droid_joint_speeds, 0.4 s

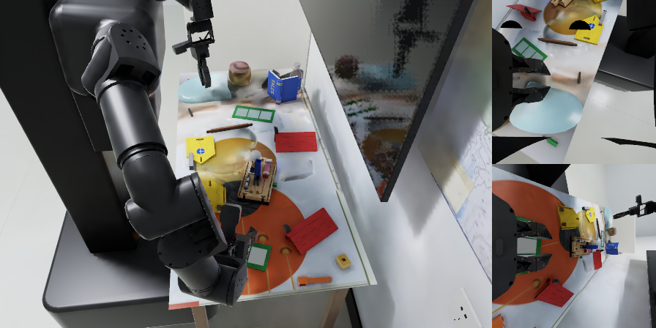R joints -53 -70 130 -83 -39 -43 11, 244 -243 85, 22 75 -62, 96 -28 0, 40. L joints -95 107 -128 -98 -74 -49 -8, 151 521 107, 11 -19 -98, -34 92 -21, 31. Camera 194 -895 1032, 7 70 -71, 100 -9 0

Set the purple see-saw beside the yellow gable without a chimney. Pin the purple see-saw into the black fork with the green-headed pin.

[0.21, -0.09, -0.18, 0.23, 0.00, -0.15, 0.20, 0.62, 0.12, 0.20, 0.05, 0.04, -0.61, 0.19, 0.52, 0.72]
